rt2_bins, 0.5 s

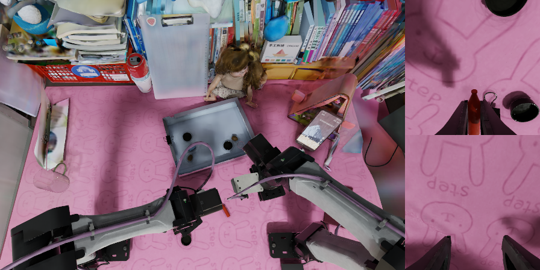R 172 -192 83, 0 0 -100, 97 23 0, 44. L 89 48 47, 0 3 -100, -80 -60 -1, 10. Camera 48 -6 822, 37 -1 -93, -2 -100 0

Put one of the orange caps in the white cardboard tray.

0 127 127 128 127 129 128 127 128 128 128 129 129 128 255
